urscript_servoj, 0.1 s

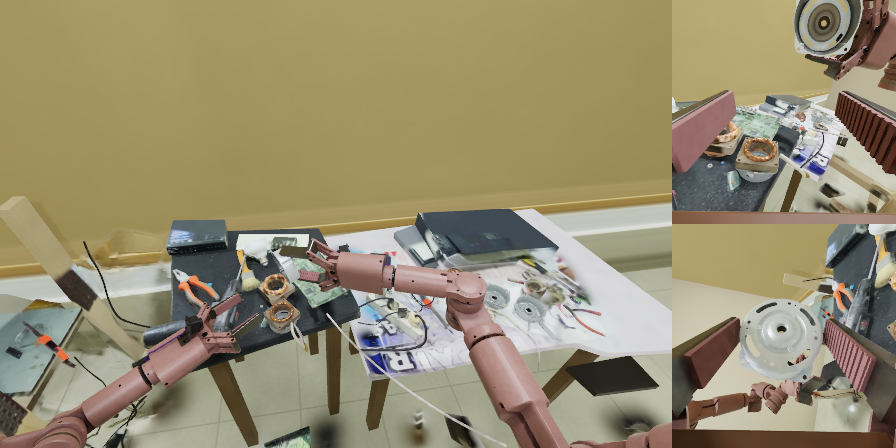R joints -75 114 101 -79 66 66 -9, 493 90 243, 28 95 -12, 15 -16 -97, 72. L joints -71 -66 139 -109 -45 -29 26, 455 173 156, 68 -73 6, -73 -65 22, 81. Torso joints 98. Base. Camera 55 -2 700, 77 0 -63, 0 -100 0
servoj([-1.3087, 1.9829, 1.7687, -1.3860, 1.1591, 1.1561, -0.1523]) # right
rq_move(29) # right
servoj([-1.2388, -1.1585, 2.4297, -1.9033, -0.7804, -0.5072, 0.4479]) # left
rq_move(2) # left
set_torso([0.098])
set_base([0.000, 0.000, 0.0000])

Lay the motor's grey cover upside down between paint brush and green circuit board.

servoj([-1.3349, 2.0045, 1.7836, -1.3882, 1.1920, 1.1536, -0.1368]) # right
rq_move(155) # right
servoj([-1.2817, -1.1018, 2.4670, -1.8831, -0.7467, -0.5650, 0.3518]) # left
rq_move(0) # left
set_base([0.000, 0.000, 0.0001])
